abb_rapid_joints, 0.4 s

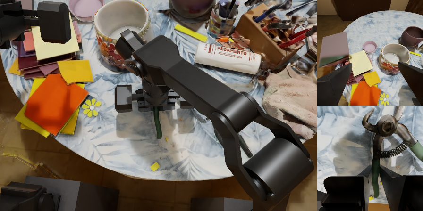R joints 43 116 87 -63 -1 34, 268 11 46, -3 1 -100, 17 -99 -1, 12. L joints -1 70 74 -44 -1 -1, 353 247 282, 77 1 -64, 0 -100 -1, 86. Camera 50 -20 678, 34 4 -94, 10 -99 0
T_ROB_R: MoveAbsJ [43.4,115.6,87.4,-62.7,-1.5,33.8], vmax, fine, tool0;
T_ROB_R: g_MoveTo 11.8;
T_ROB_L: MoveAbsJ [-1.1,69.8,74.1,-44.3,-1.2,-0.6], vmax, fine, tool0;
T_ROB_L: g_MoveTo 86.0;

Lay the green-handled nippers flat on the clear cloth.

T_ROB_R: MoveAbsJ [48.1,123.3,96.1,-64.0,-1.9,38.7], vmax, fine, tool0;
T_ROB_R: g_MoveTo 0.0;
